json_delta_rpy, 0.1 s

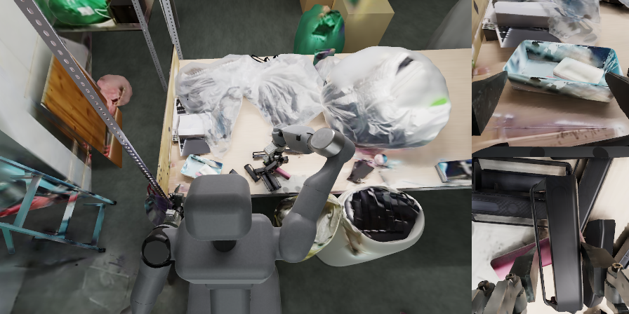R 509 -241 77, -1 2 -100, 79 61 1, 42. L 362 219 135, 95 -16 -27, -16 -99 1, 88. Camera -177 -49 1339, 51 2 -86, 0 -100 -2

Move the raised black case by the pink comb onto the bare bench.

{"right": {"position": {"x": 2.4, "y": -12.3, "z": 0.4}, "rotation": {"roll": 0.7, "pitch": 0.3, "yaw": -3.6}, "grip": 0.00}}
